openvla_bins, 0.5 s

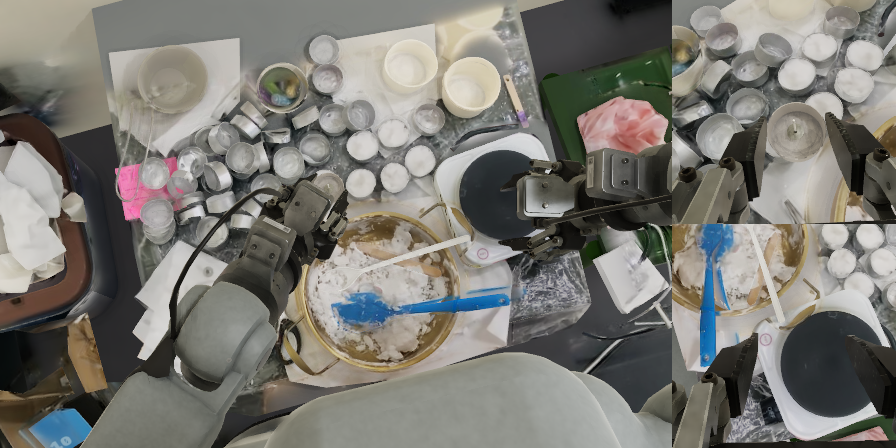R 190 -9 1157, -48 10 87, 2 -99 12, 60. L -10 -43 1242, 33 -48 81, 88 47 -8, 38. Camera 1289, 0 -15 -99

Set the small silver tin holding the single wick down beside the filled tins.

128 128 128 128 128 128 154 135 123 130 128 129 131 81
